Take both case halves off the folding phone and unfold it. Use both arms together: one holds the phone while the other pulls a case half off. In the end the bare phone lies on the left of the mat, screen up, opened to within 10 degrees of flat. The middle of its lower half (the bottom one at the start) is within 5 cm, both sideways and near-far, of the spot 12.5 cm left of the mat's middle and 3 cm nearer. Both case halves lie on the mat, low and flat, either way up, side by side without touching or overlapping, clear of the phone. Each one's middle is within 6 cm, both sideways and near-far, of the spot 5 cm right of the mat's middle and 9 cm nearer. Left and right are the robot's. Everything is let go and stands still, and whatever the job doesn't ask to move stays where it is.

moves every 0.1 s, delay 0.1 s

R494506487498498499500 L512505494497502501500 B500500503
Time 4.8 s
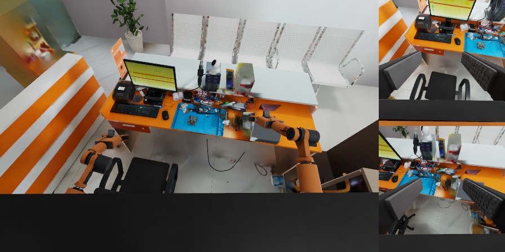C556 R593682392497565576600503501072e601642252 L400699373500568574600501500072e395645234 E500556

R493509476497495498500 L522512485493504502500
R491511472497495498500 L525514483492505502500
R497506483499497498500 L514509489495503502500
R497506483498497498500 L515509490495502502500
R493509475497496498500 L522512486492504502500
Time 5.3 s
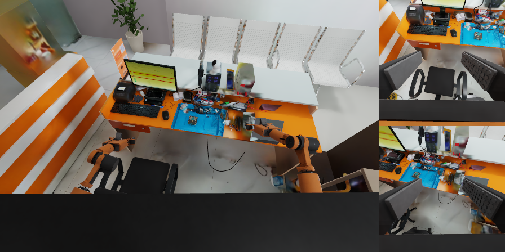C556 R587687381493568573600502508072e602644244 L411704367501575566600504494072e398645235 E500556

R491510472497495498500 L526513484492505502500
R497507483498497498500 L514509489495503502500
R497506484499497498500 L515508489495503502500
R493509476498495498500 L522512485493504502500
R491512472497494498500 L526513483492504502500
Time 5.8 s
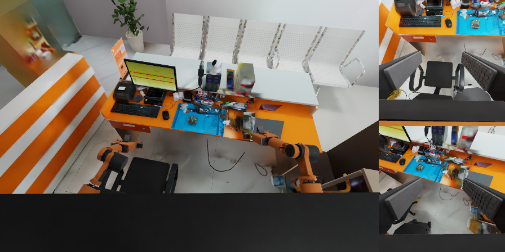C556 R581693368488572568599501516072e604644236 L423708361504582557599505486072e403645238 E500556

R497507483498497498500 L514509489495502501500
R496506483498497498500 L514509489495503501500
R492509475497495498500 L523512485493504502500
R491511472497495498500 L525513483492505503500
R497506484498497498500 L515508490495503502500e497499510
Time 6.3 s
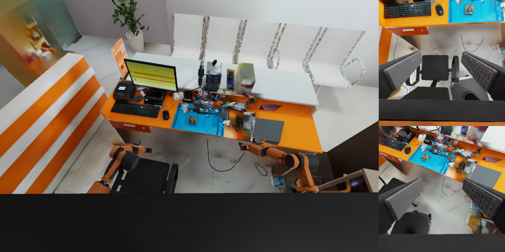C556 R575699355484576563597500525072e606644228 L436713355505588546597506478072e408645242 E500556

R496506484498497498500 L514508490495502501500e495499511
R492510476498495498500 L521512485492505502500
R491511473498494497500 L525513483492505503500
R497506484498497498500 L515508490495503502500
R497506484498497498500 L515508490495503501500e500498511
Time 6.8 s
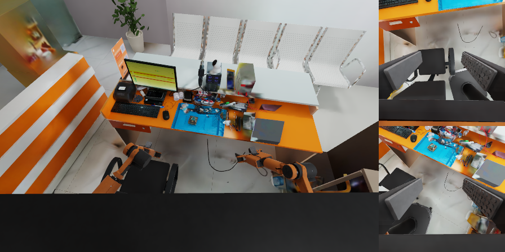C556 R569705343481580557595500532072e607643220 L448718349506593536596505471072e411644249 E500556

R492510476498495498500 L523512485493504502500e502498515
R491511473498495498500 L524513484492505503500
R497506484498497498500 L515508489495503501500
R496506485498496498500 L515508489495503501500
R492510476498495498500 L523512485493504502500e506495518
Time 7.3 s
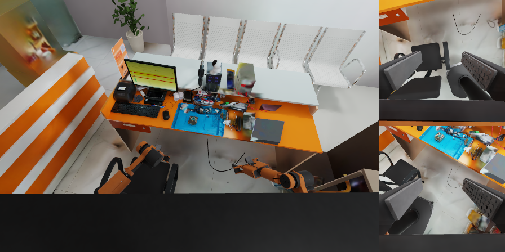C556 R565709332479582552592499539072e607642214 L456722344504596526594505465072e415643255 E500556

R491511473497495498500 L525513483492504502500e505494522
R496506484498497498500 L513508490495503502500
R496506485499497498500 L512508490495503502500
R492510476498495498500 L522512484492504502500
R490512472497494498500 L526512483492505502500e512490523
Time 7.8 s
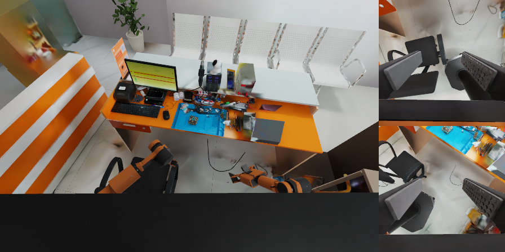C556 R559715319476586546589500547072e608640209 L469728337503599514591503458072e420640264 E500556

R497507485498496498500 L515507490496503501500e500494519
R496507484498497498500 L513508491495503502500
R492510476498495498500 L522511485492504502500
R493511475498494498500 L525510485493504501500
R496507484498497498500 L515508490495503501500e508489518
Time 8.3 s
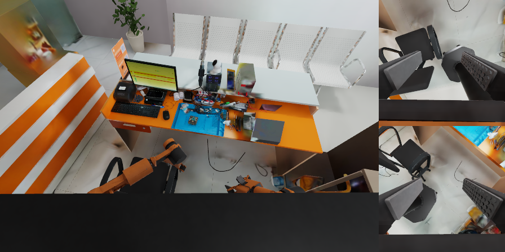C556 R553720306474588539584500554072e608639204 L481732331500600503588501452072e427635273 E500556

R497505488499498498500 L505504495e496494516
R497505488499497498500 L499502498
R498505488499497499500 L497501498
R499504491499498499500 L498502497
R500503493 L498502497
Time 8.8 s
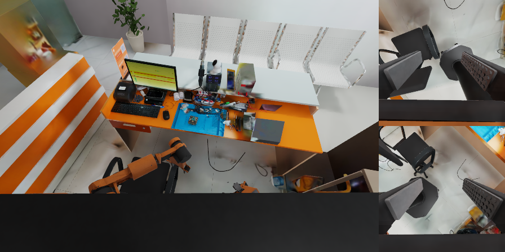C556 R550723300474589536582501558072e607638201 L484732331501600501587500450072e429632277 E500556

R502502496500498499500 L498502497e494500504
R501501497 L499501498e494499506
R502501498 L499501499
R502501498500499498500
R502501498
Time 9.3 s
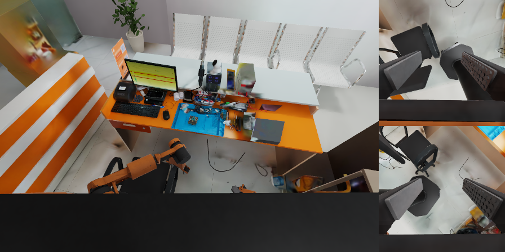C556 R548724296474590534580501559072e607638200 L483733329500600500587500451072e428632278 E500556

R502501499
R503501499
R504500500
R504499502
R504499503
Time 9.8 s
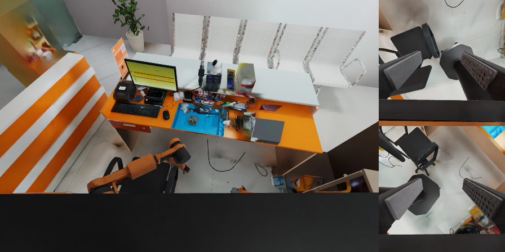C556 R548725294474590534580501560072e607638200 L483733330500600500587500450072e428632279 E500556

R504499503
R503499502
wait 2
B504498500
B509496500
B513494500
B516492500
B518491500
B518490500
B518490500
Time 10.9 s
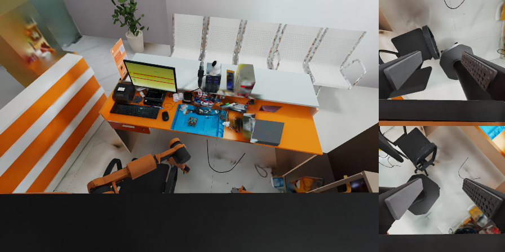C556 R552730298474590534580500560072e611643202 L487738332500600500587500451072e432637281 E500556

B518490500
B518490500
B518491500
B518491500
B518491500
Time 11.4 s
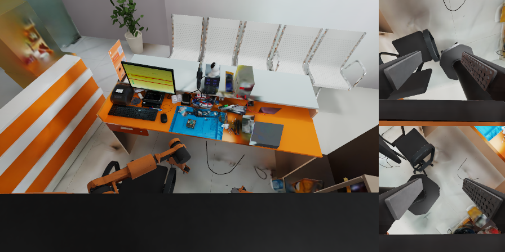C556 R549729298474590534580500560072e608642203 L484737333500600500587500451072e429636282 E500556

B518490500
B518490500
B518490500
B518491500
B518491500
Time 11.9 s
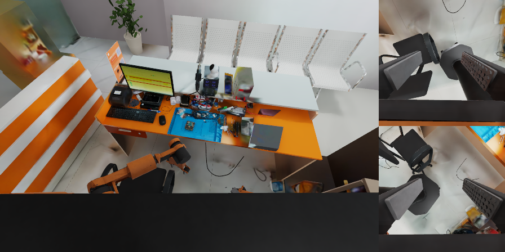C556 R554729297474590534580500560072e613641202 L489736333500600500587500450072e433636281 E500556

B518491500
B518490500
B518490500
B518490500
B518491500
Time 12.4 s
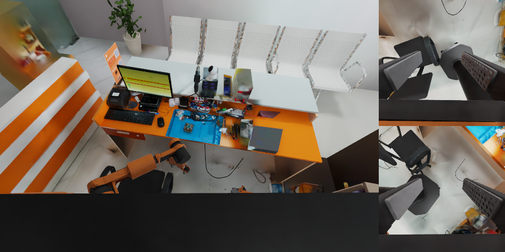C556 R553728296474590534580500560072e611641201 L488736332500600500587500450072e432636281 E500556

B518491500
B518491500
B518491500
B518490500
B518490500
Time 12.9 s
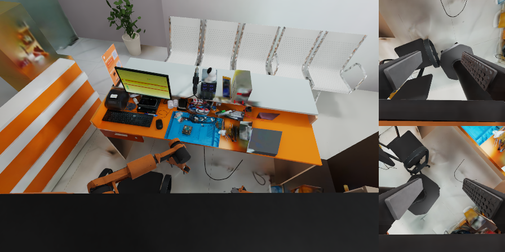C557 R554734294474590534580500560072e614647199 L490742329500600500587500451072e434641278 E500556

B518490499
B518491500
B518491500
B518491500
B518491500
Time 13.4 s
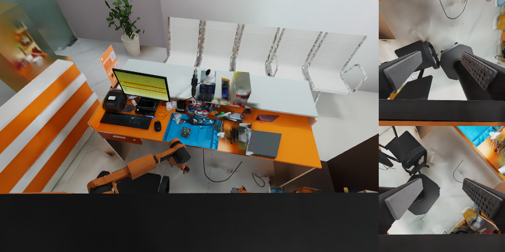C557 R553729292474590534580500560072e613641197 L489736327500600500587500451072e433636276 E500556

B518490500
B518490500
B518490500
B519491500
B519491499
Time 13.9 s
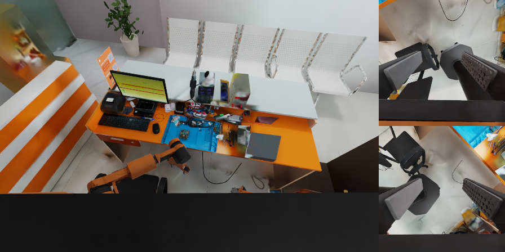C556 R551730297474590534580500560072e610643202 L486738332500600500587500451072e431638281 E500556

B518491500
B518491500
B518490500
B518490500
B518490500
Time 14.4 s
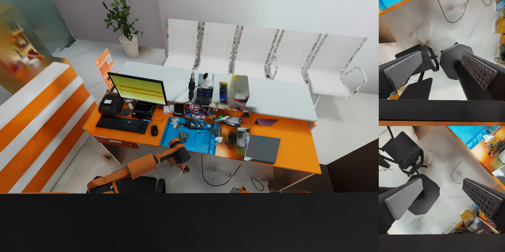C556 R552730299474590534580500561072e612643204 L488738333500600500587500451072e432638282 E500556

B518490500
B518491500
B518491500
B518491500
B518491500
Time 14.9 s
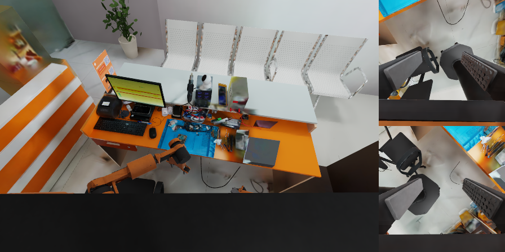C556 R552730302474590534580500561072e611643207 L487738337500600500587500451072e432637285 E500556

B518490500
B518490500
B518490500
B518491500
B518491500
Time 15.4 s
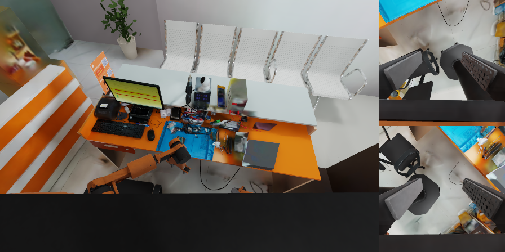C556 R551729299474590534580500560072e610642203 L487737334500600500587500450072e431636282 E500556

B518491500
B518491500
B518490500
B518490500
B518490500
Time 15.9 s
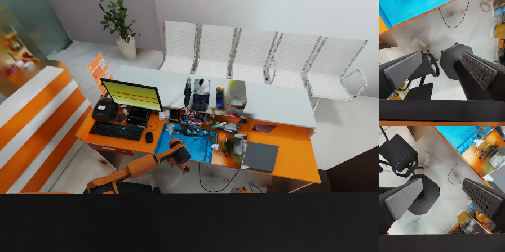C556 R554729294474590534580500560072e613642199 L489737329500600500587500451072e433636278 E500556

B518490500
B518491500
B518491500
B518491500
B518491500
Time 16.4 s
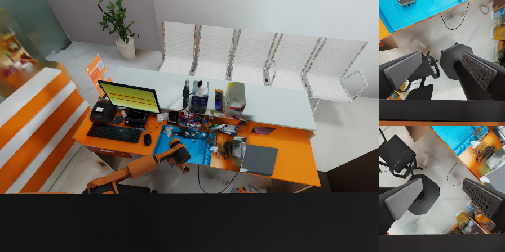C556 R549729298474590534581500559072e607642202 L485737333500600500586500450072e429636283 E500556

B518490500
B518490500
B518490500
B518490500
B518491500
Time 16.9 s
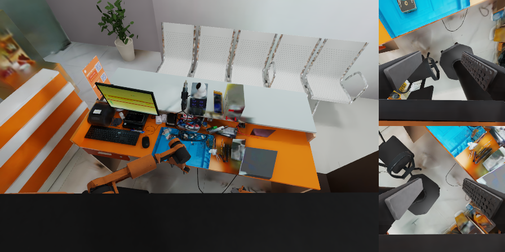C556 R551731296474590534580500560072e609643201 L486738332500600500587500450072e430638281 E500556

B518491500
B518491500
B518491500
B518490500
B518490500
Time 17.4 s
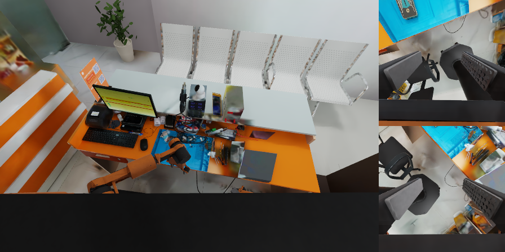C556 R554729298474590534580500561072e614642203 L489737332500600500587500451072e434636281 E500556

B518490500
B518490500
B518491500
B518491500
B518491500
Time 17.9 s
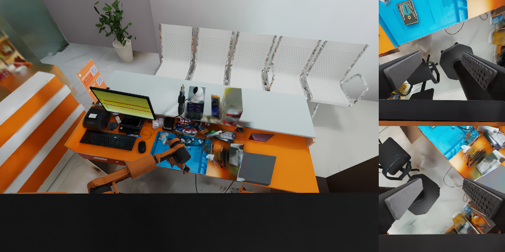C556 R554730297474590534580500561072e613643202 L489738332500600500587500451072e433638280 E500556

B518491500
B518490500
B518490500
B518490500
B519491500
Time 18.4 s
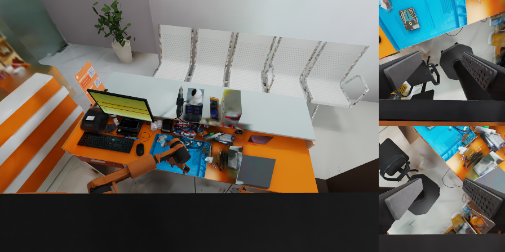C556 R555730298474590534580500561072e614642203 L490737332500600500587500451072e434637281 E500556

B518491500
B519493503
B519494506
B520496509
B520497510
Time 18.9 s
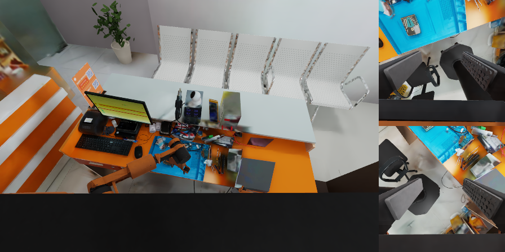C556 R550730297474590534580500560072e609642202 L485737332500600500587500451072e429637280 E500556

B520498511
B520498511
B519498512
B519498512
B519497512
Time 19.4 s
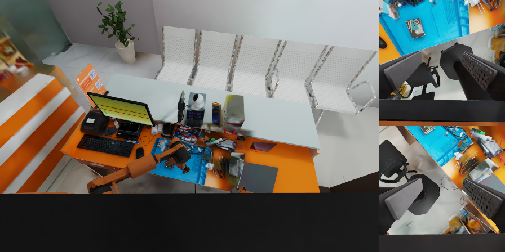C556 R550732295474590534580500560072e610644200 L486739330500600500587500451072e430639279 E500556

B520497512
B520497511
B520498511
B520498512
B520498512
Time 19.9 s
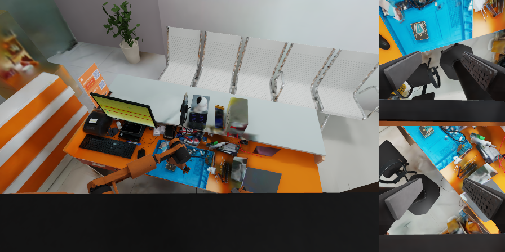C556 R549728299474590534580500560072e608641204 L484736334500600500587500450072e429635283 E500556

B520498512
B520498512
B520498512
B519498512
B519498511
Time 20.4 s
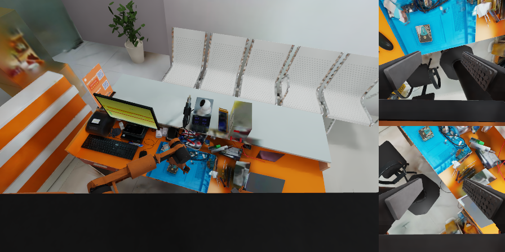C556 R549726294474590534580500561072e609639199 L484734329500600500587500451072e429633277 E500556

B519498511
B520498511
B520498512
B520499512
B520499512
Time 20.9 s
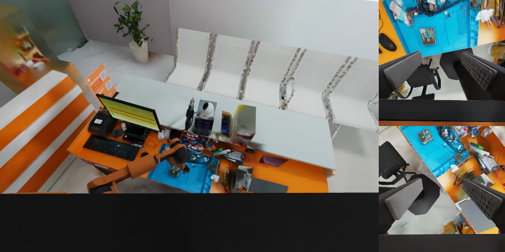C556 R548732299474590534579500561072e608645204 L483740334500600500587500451072e428640282 E500556

B520499512
B520499512
B520499512
B520499511
B520500511
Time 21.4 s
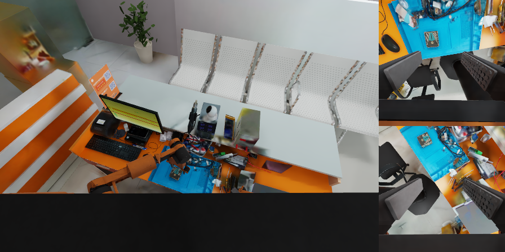C556 R549731295474590534581500559072e606644199 L484738331500600500586500450072e428638280 E500556

B520500511
B520500512
B520500512
B520500512
B520500512
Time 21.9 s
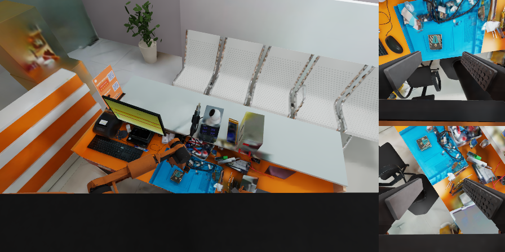C556 R547728297474590534580500559072e605641202 L483736333500600500586500450072e427635282 E500556

B520500512
B519499512
B519499512
B519499512
B520500511
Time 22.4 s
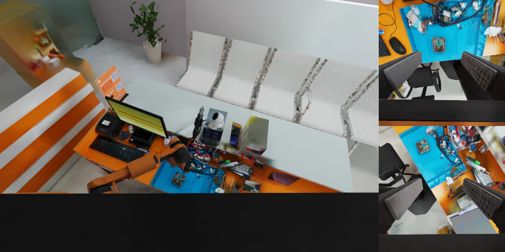C556 R551728300474590534579500561072e611641206 L486736335500600500588500452072e431635283 E500556

B520500511
B520500511
B515500509
B510500506
B506500503
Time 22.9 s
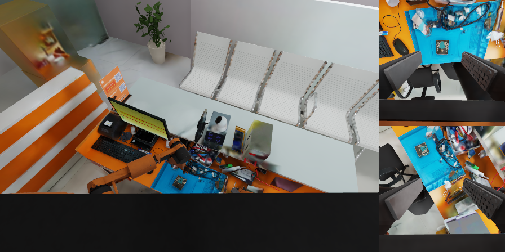C556 R549730294474590534580500560072e609643199 L485737329500600500587500451072e429637278 E500556

hold
hold
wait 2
R500515498499494500500 L507513499
R501529497499490500500 L514525498
R503533498500490500500 L516528497
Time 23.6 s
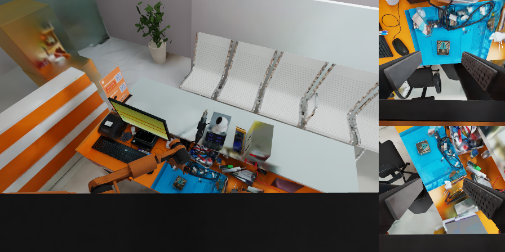C556 R550737294472591531575501566072e612644203 L486745330500600500587500451072e433635281 E500556

R502534497500489501500 L519527498
R502533497500489500500 L519527498
R502532498500490500500 L519526499
R502533498500490500500 L513526500502499498500
R501521500500495500500 L511517501500500501500
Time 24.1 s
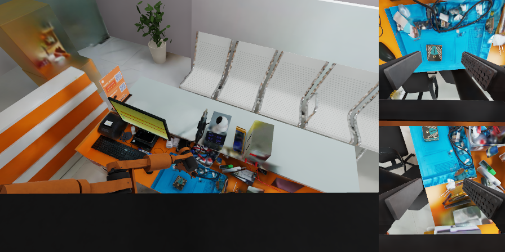C556 R550752291466591525560501580072e618646211 L497755329503600502587499450072e445626289 E500556

R501521499500494500500 L509519498500500500500
R501517498500495500500 L508516500499500501500
R501522497500495500500 L509518498500500500500
R501518499500495500500 L508515500499500502500
R501521498499494500500 L509518500501501499500
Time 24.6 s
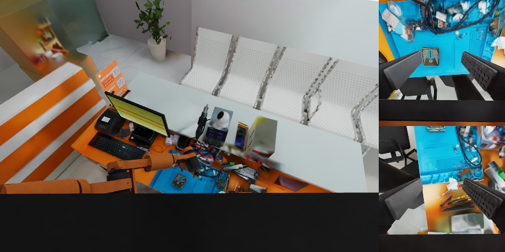C555 R549748296464591520551501586072e620644220 L497750334501600501587500451072e443625295 E500556

R502517498500495500500 L508516500499500501500
R501521499500494500500 L510518498500500499500
R501518498500495500500 L509516499499500502500
R500521497500494501500 L509518500501500499500
R502517498500496500500 L508515499500500500500
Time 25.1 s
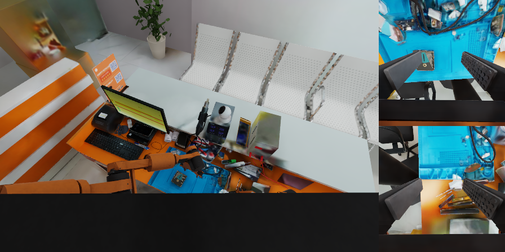C556 R551745293460590517541501591072e627644219 L505746330502600502587499451072e446626291 E500556

R501507500 L504507501498500503500
R500503500 L507515499500500500500
R501503500 L508515500500500502500
R500502501 L509518498501500499500
R500502500 L507516498500500499500
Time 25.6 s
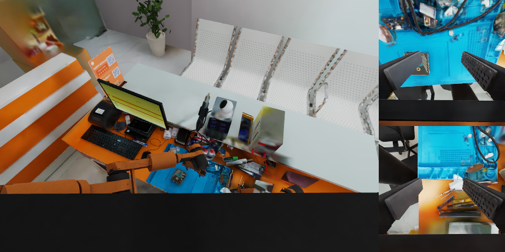C555 R552736294461590517541501591072e631643220 L509740331502600502587500451072e447626292 E500556

R501498499 L504506502498500503500
R501494500 L507514499500500500500
R500493500 L507515500
R500493500 L503507500499500503500
R501492499e508526502 L507515498500500500500e500529501
